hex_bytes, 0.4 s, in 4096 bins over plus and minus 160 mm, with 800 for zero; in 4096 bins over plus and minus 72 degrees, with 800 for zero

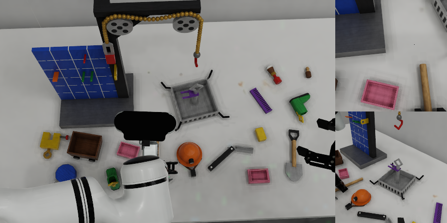R 268 645 224, -62 59 52, 64 0 77, 62. L -25 779 212, 1 94 34, 100 0 -3, 21. Camera 794, 0 92 40, 100 0 0

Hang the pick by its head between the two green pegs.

8008008008008008000007FF7FD815800800800FFF
